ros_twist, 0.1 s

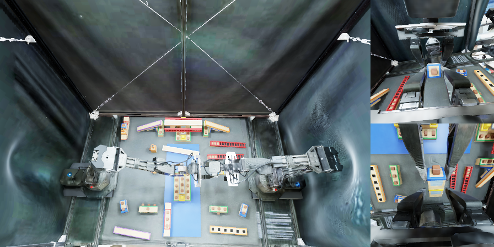R 13 -209 197, 11 21 -97, 99 0 12, 46. L 10 -169 212, 0 -100 -4, -99 0 -11, 31. Camera -248 -11 1233, 45 0 -89, 1 -100 1

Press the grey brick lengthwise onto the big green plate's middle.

right_twist: {linear: {x: 0.000, y: 0.000, z: 0.000}, angular: {x: 0.02, y: 0.01, z: -0.04}}
right_gripper: {position: 0.041}
left_twist: {linear: {x: 0.000, y: 0.000, z: 0.004}, angular: {x: 0.00, y: 0.00, z: 0.00}}
left_gripper: {position: 0.000}
